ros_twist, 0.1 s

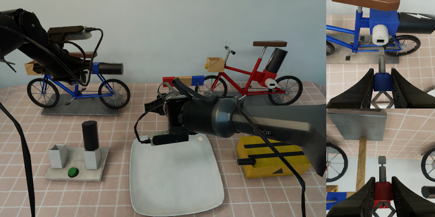R 441 3 130, 79 9 -61, -13 99 -1, 24. L 484 261 185, 47 -7 -88, -4 -100 6, 24. Camera 15 16 541, 70 1 -72, 0 -100 -2

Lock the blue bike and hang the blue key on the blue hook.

right_twist: {linear: {x: 0.021, y: -0.003, z: -0.003}, angular: {x: 0.00, y: 0.00, z: 0.00}}
right_gripper: {position: 0.000}
left_twist: {linear: {x: 0.000, y: 0.000, z: 0.000}, angular: {x: 0.00, y: 0.00, z: 0.00}}
left_gripper: {position: 0.000}
